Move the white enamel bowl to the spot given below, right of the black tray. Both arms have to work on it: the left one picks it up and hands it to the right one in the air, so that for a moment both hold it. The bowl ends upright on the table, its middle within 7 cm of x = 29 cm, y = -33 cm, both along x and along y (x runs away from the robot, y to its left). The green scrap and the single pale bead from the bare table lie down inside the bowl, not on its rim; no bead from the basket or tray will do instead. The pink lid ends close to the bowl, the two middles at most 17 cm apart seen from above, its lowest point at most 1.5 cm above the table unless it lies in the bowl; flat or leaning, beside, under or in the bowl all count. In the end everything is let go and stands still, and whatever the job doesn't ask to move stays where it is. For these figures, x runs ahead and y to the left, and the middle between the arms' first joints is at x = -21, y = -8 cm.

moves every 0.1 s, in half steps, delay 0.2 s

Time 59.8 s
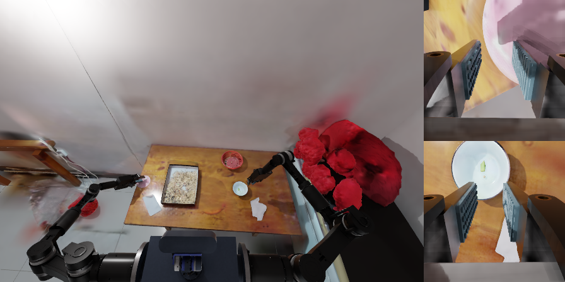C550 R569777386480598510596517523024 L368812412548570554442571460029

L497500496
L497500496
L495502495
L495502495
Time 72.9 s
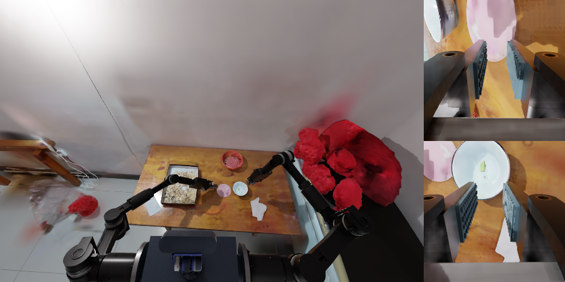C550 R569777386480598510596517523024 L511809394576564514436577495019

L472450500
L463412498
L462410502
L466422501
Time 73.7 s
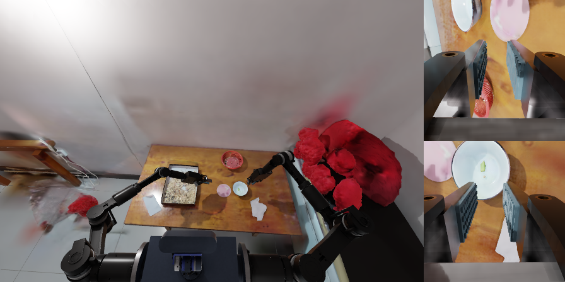C550 R569777386480598510596517523024 L500788394575564515436577495019

hold
hold
hold
hold
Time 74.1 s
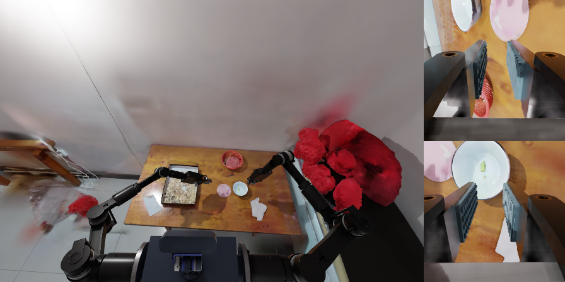C550 R569777386480598510596517523024 L500788394575564515436577495019

hold
hold
hold
hold
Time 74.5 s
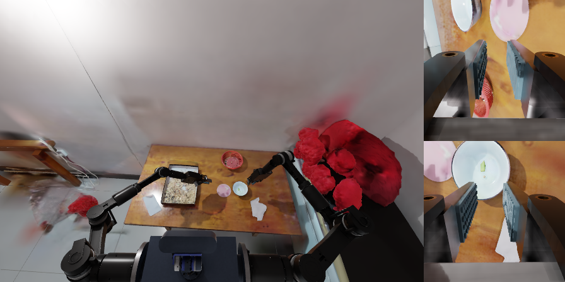C550 R569777386480598510596517523024 L500788394575564515436577495019

hold
hold
hold
hold
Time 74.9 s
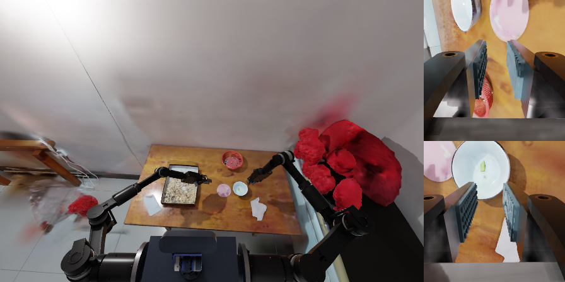C550 R569777386480598510596517523024 L500788394575564515436577495019

done
